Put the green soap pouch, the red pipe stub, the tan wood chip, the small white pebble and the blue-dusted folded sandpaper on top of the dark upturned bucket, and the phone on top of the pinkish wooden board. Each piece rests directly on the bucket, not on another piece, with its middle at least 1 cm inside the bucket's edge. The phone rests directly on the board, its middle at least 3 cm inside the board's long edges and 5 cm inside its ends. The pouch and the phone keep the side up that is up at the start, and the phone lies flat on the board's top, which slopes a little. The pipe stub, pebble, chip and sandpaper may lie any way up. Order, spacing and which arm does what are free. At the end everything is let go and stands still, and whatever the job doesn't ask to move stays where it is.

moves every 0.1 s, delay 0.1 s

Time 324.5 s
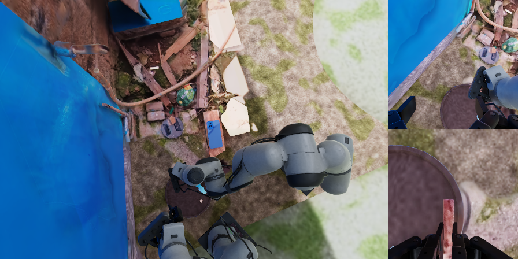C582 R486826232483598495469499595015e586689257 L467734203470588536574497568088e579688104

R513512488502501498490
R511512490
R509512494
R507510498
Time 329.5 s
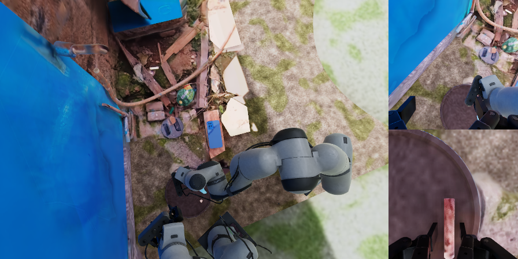C582 R490834229486599497470498595037e583692254 L467734203470588536574497568088e579688104

R497484500
R497468501
R494464515499506500500
R494465529499511499500
R496476529499511499500
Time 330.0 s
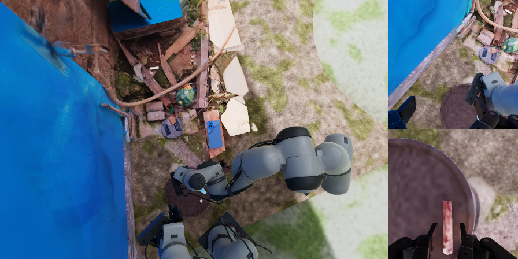C582 R488826232484599498474498596037e585689256 L467734203470588536574497568088e579688104

R495489533498516499500
R494499535498520499500
R495503528498517499500
R491505533498517499500
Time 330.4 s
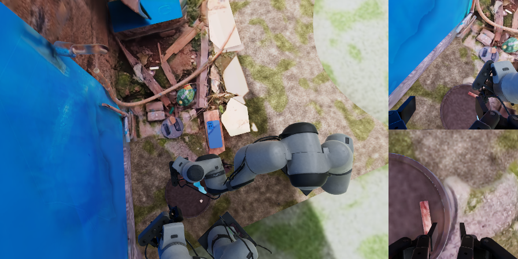C582 R487823243484599500489499599037e588687258 L467734203470588536574497568088e579688104

R487505536498518499500
R484506541498519499500
R481508544498518500500
R479510545498518500500
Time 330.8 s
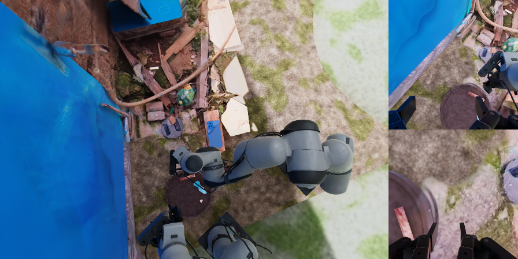C582 R486823253485599501504499600037e588687260 L467734203470588536574497568088e579688104

R478513545498517500500
R481514533498513499500
R480514532498513499500
R479515534498515499500
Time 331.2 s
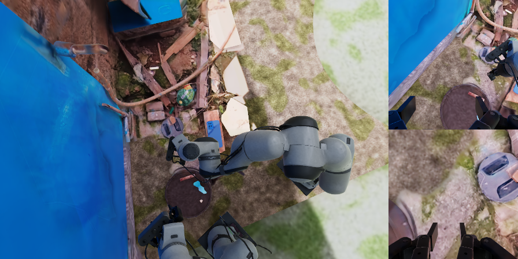C582 R483824266485599503520500598037e587689264 L467734203470588536574497568088e579688104

R477515540498517500500
R479514531498513500500
R479515533498513500500
R479516535498515500500
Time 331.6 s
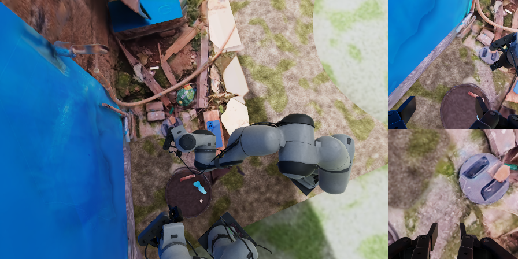C582 R480825277486599504533501594037e585692266 L467734203470588536574497568088e579688104

R478516541498517500500
R480515533498513500500
R479516535498514500500
R478517537498516500500
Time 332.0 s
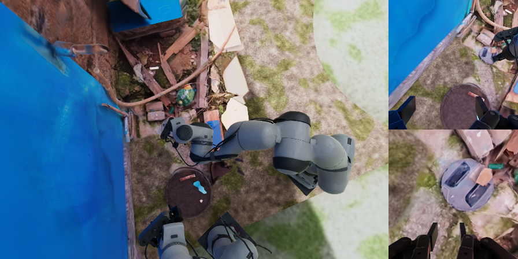C582 R477827288487599505546501589037e582696269 L467734203470588536574497568088e579688104

R477518539498517500500
R477520543498519500500
R477521542498520500500
R477521539498519500500
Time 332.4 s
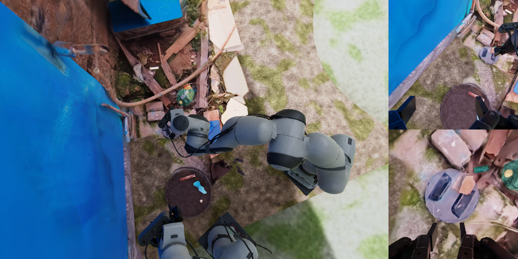C582 R474829300488599506561502579037e580702272 L467734203470588536574497568088e579688104

R480518525499513500500
R481517520499510500500
R482516516499509500500
R483515516499509501500
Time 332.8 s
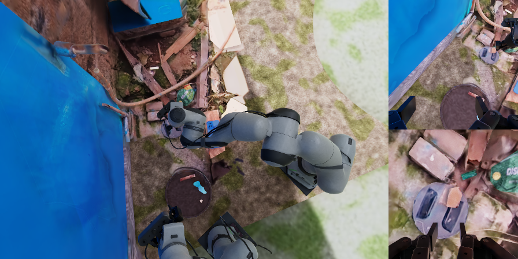C582 R472832309490599508572502570037e578708275 L467734203470588536574497568088e579688104

R484514516499508501500
R486513514499507501500
R487513511499506500500
R487512510499505500500
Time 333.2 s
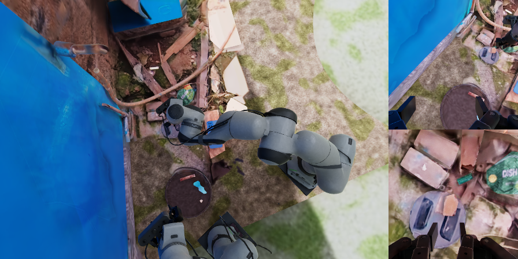C582 R470834313490599508577503564037e576712276 L467734203470588536574497568088e579688104

R487512509499505500500
R487512509499504500500
R488512507499504500500
R489511505
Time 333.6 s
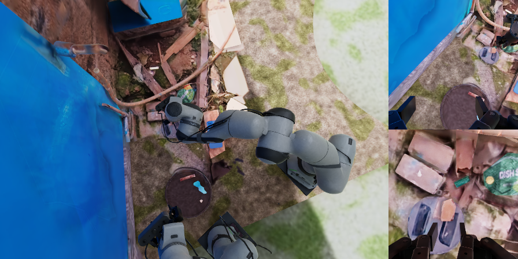C582 R469835317491599508580503560037e576715277 L467734203470588536574497568088e579688104

R490510502
R491509500
R492509500
R492508499
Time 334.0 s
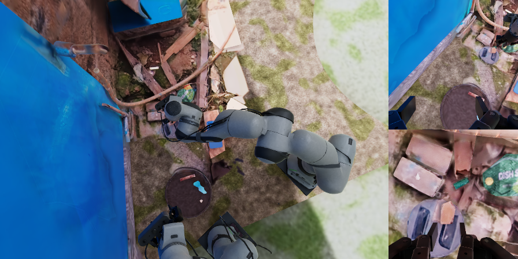C582 R469835317491599508581503559037e575716277 L467734203470588536574497568088e579688104

R492508499
R492508499
R492509499
R492509499
R492508500
R493506500
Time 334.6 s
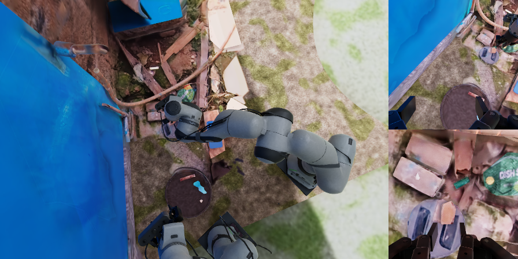C582 R468836317491599507581503558037e575717277 L467734203470588536574497568088e579688104

R493504500
R494503500
R494503500
R494503500
R494503500
R494503500
R494503499
R494504499
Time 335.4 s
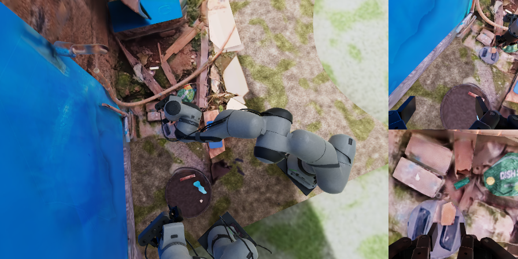C582 R468836317491599507581503558037e575717277 L467734203470588536574497568088e579688104

R495504499
R495503500
R496503500
R496502500
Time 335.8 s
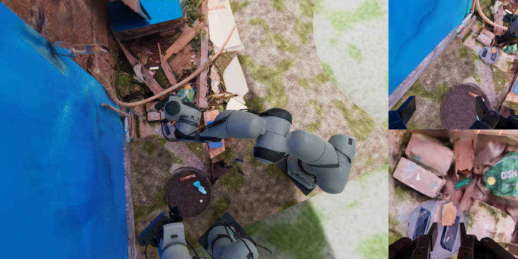C582 R467836317491599507581503558037e574718277 L467734203470588536574497568088e579688104

R496502500
R496502500
R494517501501498501518
R493530501501498501518
R492538502501498501514
R491531503
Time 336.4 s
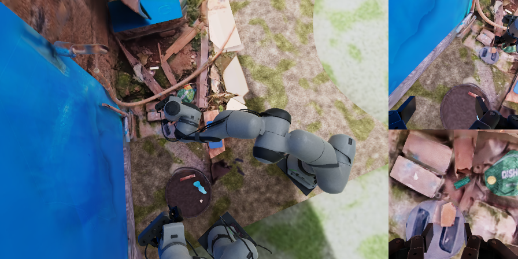C582 R468840317492599507581503558053e574720277 L467734203470588536574497568088e579688104

R488528504501498502500
R487523505501498503500
R486520505501498503500
R488516504501498503500
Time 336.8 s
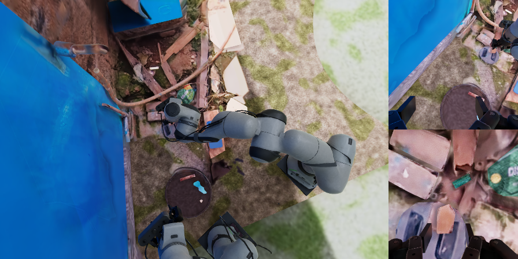C582 R468848317493599507581502558054e573727278 L467734203470588536574497568088e579688104

R489515504501498503500
R490513503501498503500
R490512503501498503500
R490512503501498503500
